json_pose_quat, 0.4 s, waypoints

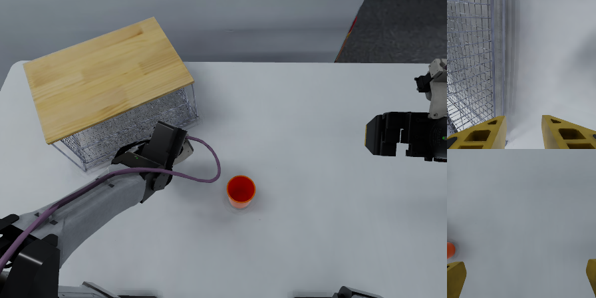R 278 -299 323, 50 -2 -87, -3 -100 0, 94. L 351 191 79, 55 32 -77, -62 -46 -63, 27. Camera 51 -1 730, 45 1 -90, 1 -100 -1
{"right": {"position": [0.278, -0.299, 0.323], "rotation": [0.004, 0.966, -0.015, 0.259], "gripper": 0.094}, "left": {"position": [0.351, 0.191, 0.079], "rotation": [0.286, -0.835, 0.433, -0.181], "gripper": 0.027}}

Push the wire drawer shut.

{"done": true}
